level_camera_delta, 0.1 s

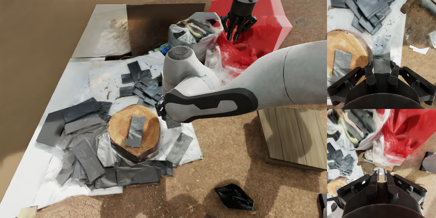R 271 523 687, 0 100 0, 100 0 1, 16. L 33 719 443, -4 100 -1, 97 4 24, 53. Camera 806, 0 83 55, 100 0 0

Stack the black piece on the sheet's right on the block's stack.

R500500500500500500501 L462466474500519496487
